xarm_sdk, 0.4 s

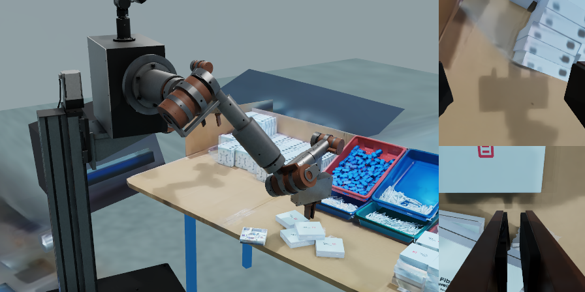R 627 -284 59, 0 5 -100, 100 8 0, 7. L 569 459 192, 26 2 -96, 64 -75 16, 72. Base. Camera -324 -1639 910, 38 86 -34, 91 -41 0
right.set_servo_cartesian([627.0, -283.7, 59.0, 179.8, -2.8, 94.8])
right.set_gripper_position(83)
left.set_servo_cartesian([569.1, 459.2, 191.7, 170.8, -12.2, 42.4])
left.set_gripper_position(850)
base.move(0.0, 0.0, 0.0)

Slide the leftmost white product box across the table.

right.set_servo_cartesian([626.5, -280.8, 34.8, 179.7, -2.8, 94.6])
right.set_gripper_position(81)
left.set_servo_cartesian([569.2, 459.1, 191.7, 170.8, -12.2, 42.4])
left.set_gripper_position(842)
